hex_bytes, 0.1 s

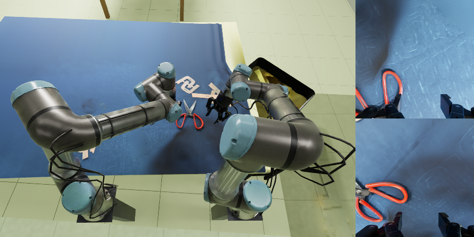R 182 950 528, -35 88 -31, 65 -1 -76, 59. L -50 949 587, -1 100 0, -92 -1 40, 63. Camera 1059, 0 87 49, 100 0 0

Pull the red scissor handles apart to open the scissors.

7FD7FD8048008008000077FF7FD809800800800002
